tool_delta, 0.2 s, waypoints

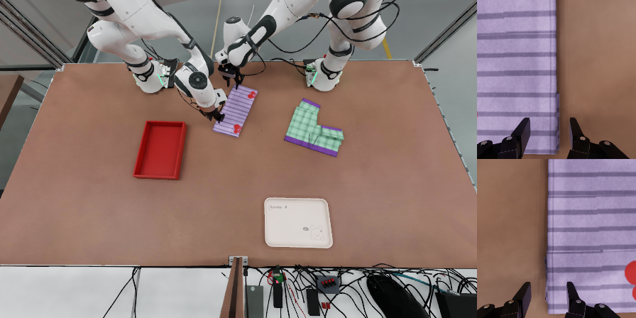R -143 890 546, 5 99 13, 94 0 -35, 46. L -48 893 779, -5 99 -13, -93 0 37, 49. Camera 939, -1 94 33, 100 2 0

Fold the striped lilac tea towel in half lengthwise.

R498502515500500500501 L498501511500500500499
